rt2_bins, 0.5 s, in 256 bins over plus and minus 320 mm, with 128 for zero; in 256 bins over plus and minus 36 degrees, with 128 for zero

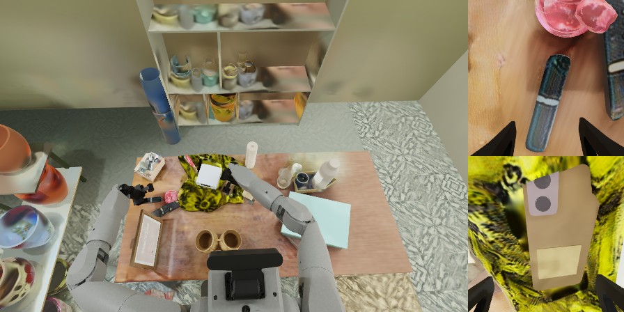R 689 10 70, 9 1 -100, 43 90 4, 89. L 599 522 86, 19 -29 -94, -93 -36 -8, 55. Camera 80 36 1452, 50 -3 -87, -4 -100 1

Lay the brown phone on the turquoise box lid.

0 129 132 124 125 130 129 0 128 128 128 128 128 128 98
